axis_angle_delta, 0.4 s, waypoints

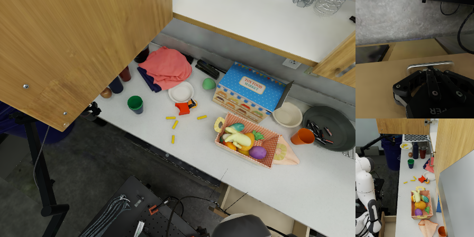R 340 -354 74, 29 10 -95, -11 99 7, 0. Camera 279 62 1053, 31 24 -92, 61 -79 0

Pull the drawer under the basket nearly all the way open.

position: -7.7 -0.3 0.4; rotation: -0.55 0.63 -0.55 6.5; gripper: 0.0
